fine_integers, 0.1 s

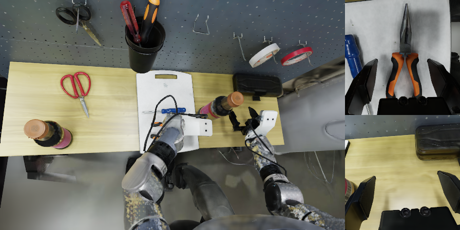R 316 -231 62, 89 10 -44, 9 -99 -5, 83. L 244 6 41, 5 -30 -95, -100 6 -7, 67. Camera 152 201 716, 21 -25 -95, -3 -97 25
31565,-23116,6156,-25910,-673,-16100,8280,24377,596,4137,20121,-21557,3827,6717

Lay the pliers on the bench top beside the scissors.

31566,-23117,6158,-25909,-673,-16100,8280,24168,430,2835,20087,-21453,3785,6646
